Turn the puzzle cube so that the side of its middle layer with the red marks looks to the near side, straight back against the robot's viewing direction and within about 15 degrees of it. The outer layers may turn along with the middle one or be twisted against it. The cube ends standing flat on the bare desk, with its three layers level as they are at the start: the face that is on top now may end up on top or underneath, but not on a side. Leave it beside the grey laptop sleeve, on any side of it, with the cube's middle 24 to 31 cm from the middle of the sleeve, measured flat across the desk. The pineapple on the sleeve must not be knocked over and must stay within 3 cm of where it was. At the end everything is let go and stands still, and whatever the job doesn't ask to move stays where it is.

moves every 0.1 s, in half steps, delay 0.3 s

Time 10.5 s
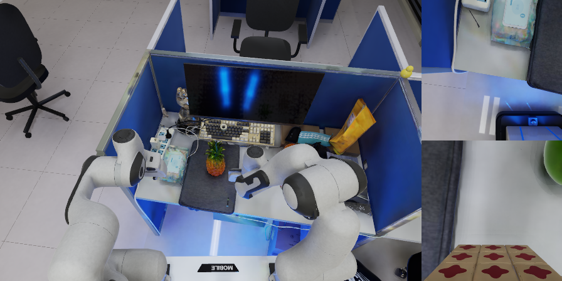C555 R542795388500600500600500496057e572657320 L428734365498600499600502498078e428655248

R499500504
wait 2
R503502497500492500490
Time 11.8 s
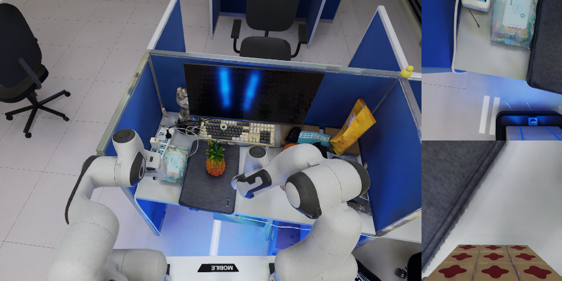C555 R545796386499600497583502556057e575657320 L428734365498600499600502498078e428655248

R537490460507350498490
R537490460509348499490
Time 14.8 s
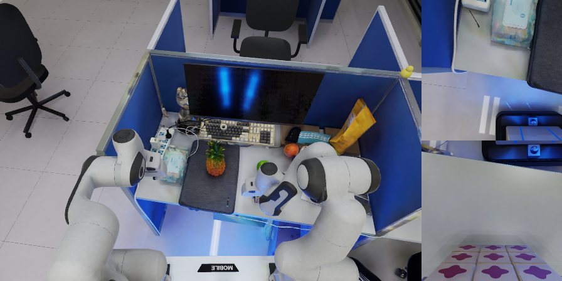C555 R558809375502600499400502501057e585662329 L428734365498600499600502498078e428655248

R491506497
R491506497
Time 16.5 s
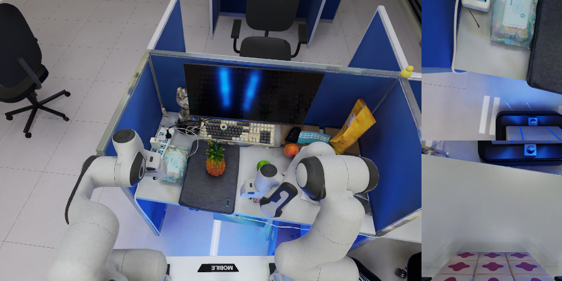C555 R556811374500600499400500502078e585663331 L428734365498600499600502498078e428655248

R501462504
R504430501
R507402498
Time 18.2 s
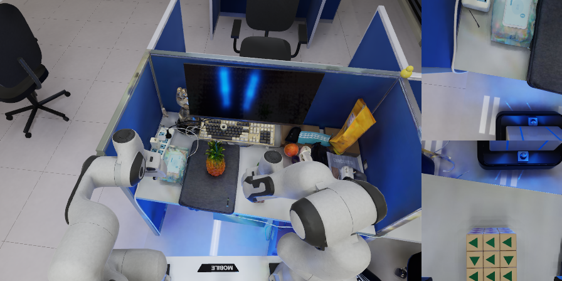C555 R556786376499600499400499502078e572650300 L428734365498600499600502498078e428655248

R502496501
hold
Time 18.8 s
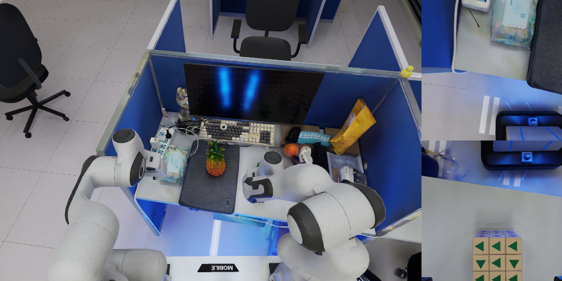C555 R557785375501600500400501501078e570650298 L428734365498600499600502498078e428655248

hold
hold
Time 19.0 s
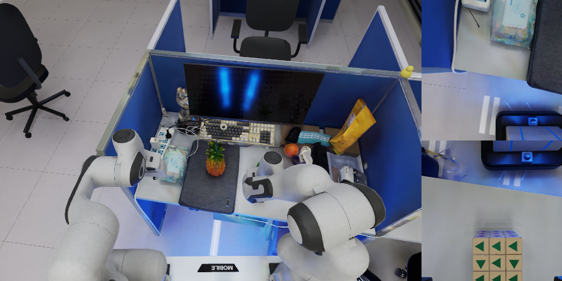C555 R557785375501600500400501501078e570650298 L428734365498600499600502498078e428655248

hold
hold
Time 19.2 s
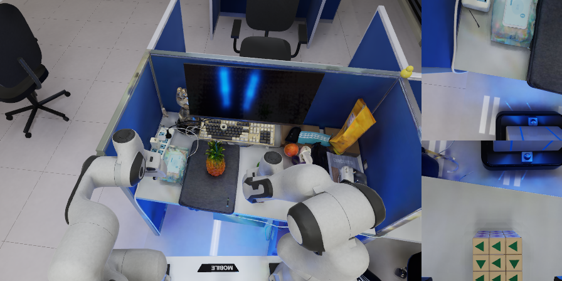C555 R557785375501600500400501501078e570650298 L428734365498600499600502498078e428655248

hold
hold
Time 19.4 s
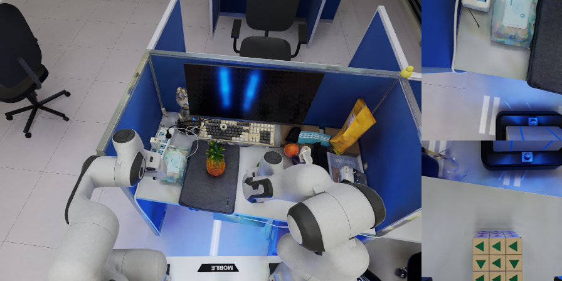C555 R557785375501600500400501501078e570650298 L428734365498600499600502498078e428655248

hold
hold
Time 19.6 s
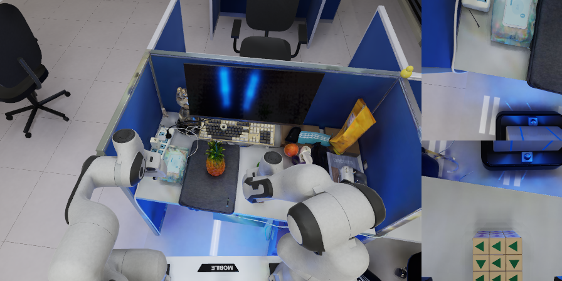C555 R557785375501600500400501501078e570650298 L428734365498600499600502498078e428655248

hold
hold
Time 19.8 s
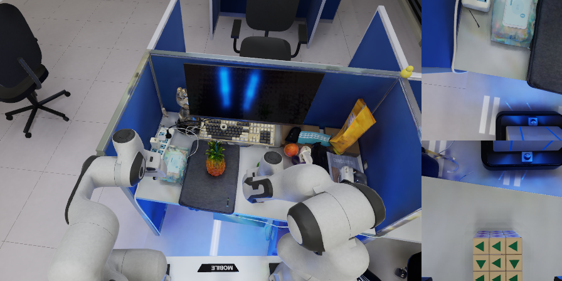C555 R557785375501600500400501501078e570650298 L428734365498600499600502498078e428655248

done
